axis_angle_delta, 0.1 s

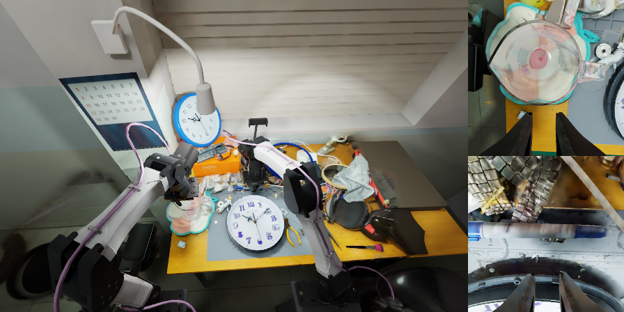R 392 -91 48, -18 -1 -98, 5 -100 0, 17. L 291 173 198, 23 1 -97, 6 -100 0, 17. Camera -66 27 822, 65 -4 -76, -6 -100 0

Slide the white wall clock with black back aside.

right position: -1.9 0.1 -0.6; rotation: -0.16 0.99 -0.01 4.5
left position: 0.0 0.0 0.0; gripper: 1.7
